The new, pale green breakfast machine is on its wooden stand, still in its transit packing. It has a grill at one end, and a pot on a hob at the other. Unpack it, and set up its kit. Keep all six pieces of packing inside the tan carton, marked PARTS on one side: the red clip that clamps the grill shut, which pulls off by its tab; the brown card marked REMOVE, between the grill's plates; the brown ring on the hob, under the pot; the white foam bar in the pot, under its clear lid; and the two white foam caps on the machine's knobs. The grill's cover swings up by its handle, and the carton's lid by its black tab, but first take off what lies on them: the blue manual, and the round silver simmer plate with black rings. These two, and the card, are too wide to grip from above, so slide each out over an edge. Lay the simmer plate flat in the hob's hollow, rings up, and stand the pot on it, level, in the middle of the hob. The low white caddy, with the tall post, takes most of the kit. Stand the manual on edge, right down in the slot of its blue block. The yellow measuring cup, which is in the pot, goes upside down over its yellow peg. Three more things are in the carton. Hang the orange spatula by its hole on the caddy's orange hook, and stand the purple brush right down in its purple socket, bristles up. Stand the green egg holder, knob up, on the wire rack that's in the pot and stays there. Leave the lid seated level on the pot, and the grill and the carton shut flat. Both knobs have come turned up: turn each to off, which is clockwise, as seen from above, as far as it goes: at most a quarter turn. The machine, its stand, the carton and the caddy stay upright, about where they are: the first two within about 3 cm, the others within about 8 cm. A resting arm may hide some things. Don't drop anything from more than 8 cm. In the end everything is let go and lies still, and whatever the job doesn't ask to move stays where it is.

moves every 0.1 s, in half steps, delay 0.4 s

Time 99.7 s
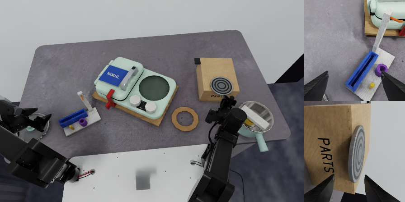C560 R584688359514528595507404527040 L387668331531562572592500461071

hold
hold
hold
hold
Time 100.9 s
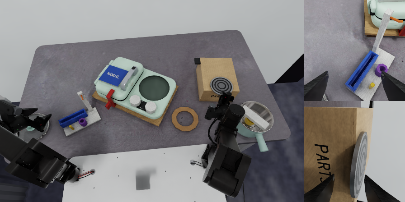C560 R584690368512526596504404526040 L387668331531562572592500461071

R500492496494502503493
R500490496494502503494
R500472496494502503494
R502450498
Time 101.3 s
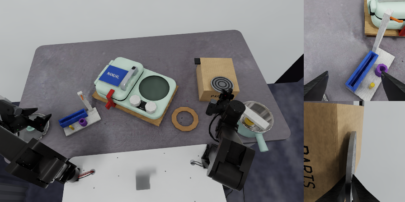C560 R585685370512522597502402522007 L387668331531562572592500461071

R502458500
R502478500
R502494500
R504490502
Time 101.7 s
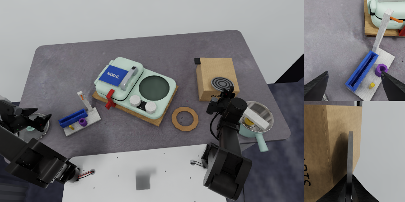C560 R585679370512526596503403526006 L387668331531562572592500461071

R504486502
R504486502
R504486502
R504486502
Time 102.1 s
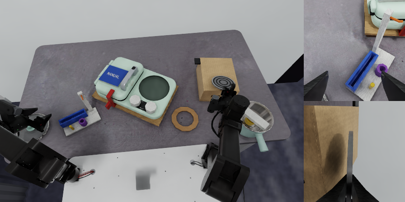C560 R585679369512528595504404527006 L387668331531562572592500461071

R504486502
R504486504
R502486504
R502486502
R504484502506502499495
R502484504
R502486504
R502486502
R504484502
R504486502
R504486502
R502486504
R471488505504488498495
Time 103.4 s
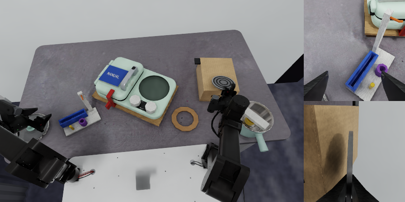C560 R585679369513527595504404527006 L387668331531562572592500461071

R441488508502476498495
R431490507500472498495
R427490507500472498495
R425486509502472498495
R431484509502474498495
R431486507502474496495
R427486507502472496495
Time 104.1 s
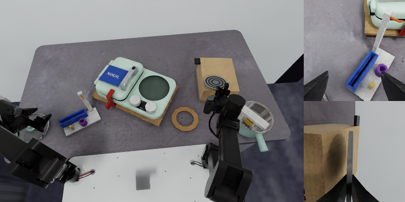C560 R573679370497529596500404529006 L387668331531562572592500461071

R433486508502474498495
R433486510502474498495
R425486509502472498495
R429484507502474498495
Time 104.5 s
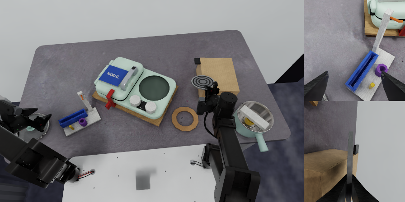C560 R559679371480531593493405530006 L387668331531562572592500461071

R431482507504472498495
R427484509504472498495
R429484507504472500495
R427480509504472500495
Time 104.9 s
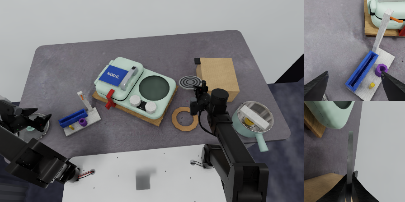C560 R545680371464534587487406531006 L387668331531562572592500461071

R423480509504470500495
R427482507504472500495
R427484507504472500495
R423482507504470500495
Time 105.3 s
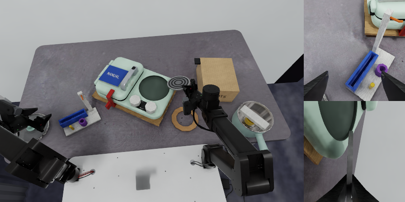C560 R533680372450536579481407531006 L387668331531562572592500461071

R427482505504472502495
R433502506504474502495
R437524506504476502495
R451520505504480502495
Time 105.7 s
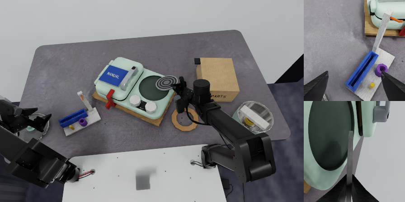C560 R519680373437538568475408529006 L387668331531562572592500461071

R474514503508490503495
R487518505508496503495
R500516498497498490521
R511512491484498476520
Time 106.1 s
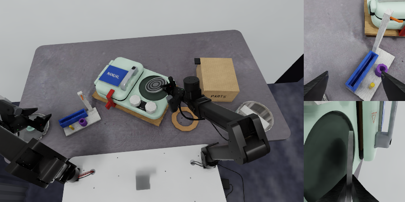C560 R508686373428539557470408526006 L387668331531562572592500461071

R513520489478500474514
R509524491482500476500
R507526493484500480500
R507524493486500481500
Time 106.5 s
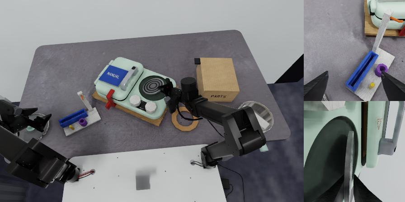C560 R508687373430546554464411528024 L387668331531562572592500461071

R513514489491500487500
R520506484495500493500
R526484480
R529470475
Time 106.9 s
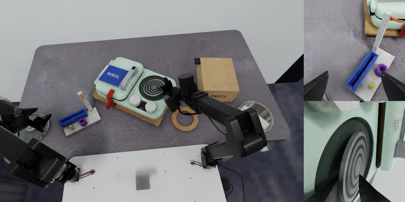C560 R509691372436558550454419536025 L387668331531562572592500461071

R531446469
R533432467
R518456478
R506492484
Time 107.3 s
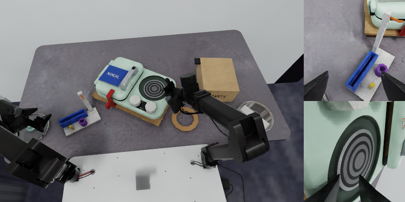C560 R515686369438560550452420537025 L387668331531562572592500461071

R501510492
R500506496
R500504496
R500504496
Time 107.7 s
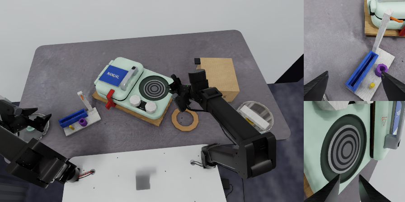C560 R518678366437560549452420537025 L387668331531562572592500461071

R498504496
R498504496
R498504496
R498504496
R498504496
R498504496
R498502496
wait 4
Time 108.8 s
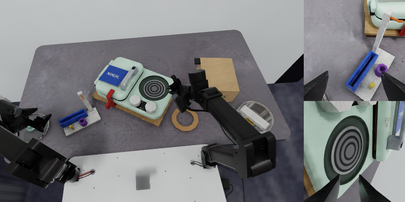C560 R518679365437561549452421537025 L387668331531562572592500461071

R514502517504516504500
R529506535505530507500
R540506548507542509500
R541504552507544509500
R541502552509544511500
R543502552509544511500
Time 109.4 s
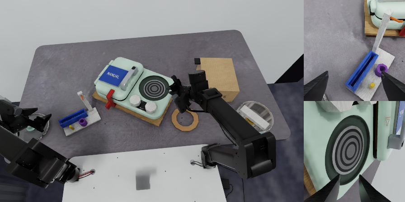C560 R520680368441559555458419541025 L387668331531562572592500461071

R543502552509544511500
R543502552509546511500
R545502551509546511505
R545502551509544511505
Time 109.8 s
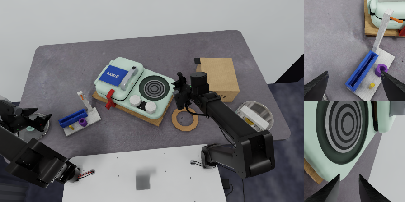C560 R526682376453554570472416546025 L387668331531562572592500461071

R544500548509544511500
R546500549509546511500
R546500549509546511500
R546496549511544511500
